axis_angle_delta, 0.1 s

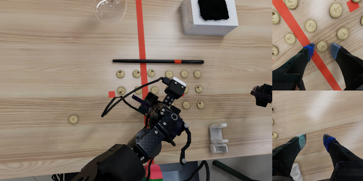R 275 -330 91, 48 -11 -87, -24 -97 0, 33. L 254 -29 12, 35 -22 -91, -53 -84 0, 33. Camera 151 201 701, 20 -24 -95, -6 -97 23

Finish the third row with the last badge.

right position: 0.0 0.0 0.0; rotation: 0.67 0.13 0.73 0.1; gripper: 3.3
left position: -0.1 -0.1 1.0; rotation: -0.24 0.42 -0.87 0.4; gripper: 3.8
